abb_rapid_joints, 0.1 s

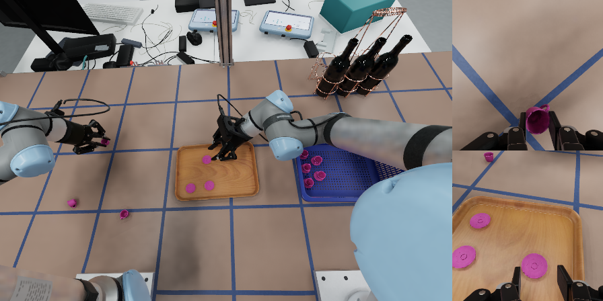R joints 101 -56 105 -136 -44 -97, 508 61 45, -19 71 -68, 96 26 0, 43. L joints -57 -110 -116 -35 74 -24, 574 494 50, 24 -17 -95, 78 -55 30, 28. Camera 225 -13 697, 41 3 -91, -2 -100 -5
T_ROB_R: MoveAbsJ [100.7,-56.0,105.1,-136.4,-43.7,-96.8], vmax, fine, tool0;
T_ROB_R: g_MoveTo 43.3;
T_ROB_L: MoveAbsJ [-57.5,-110.0,-116.5,-35.0,73.8,-24.1], vmax, fine, tool0;
T_ROB_L: g_MoveTo 27.7;

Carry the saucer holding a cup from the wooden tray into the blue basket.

T_ROB_R: MoveAbsJ [102.8,-54.3,104.4,-138.6,-43.6,-94.8], vmax, fine, tool0;
T_ROB_R: g_MoveTo 43.6;
T_ROB_L: g_MoveTo 19.5;
